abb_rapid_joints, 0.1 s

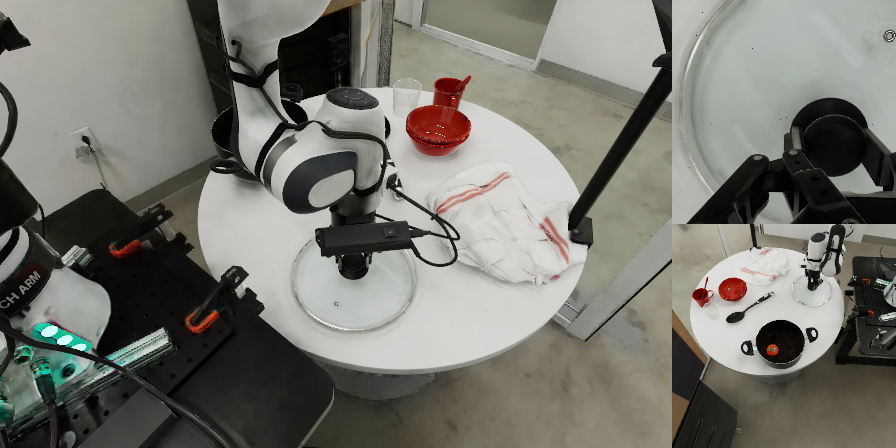R joints -21 46 -3 -135 -10 180 -56, 404 -176 49, -1 0 -100, -68 74 0, 46. Camera 66 -430 648, 49 43 -76, 62 -78 -4
MoveAbsJ [-21.0,45.7,-3.4,-135.3,-9.8,180.0,-56.3], vmax, fine, tool0;
g_MoveTo 45.7;

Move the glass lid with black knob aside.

g_MoveTo 11.9;
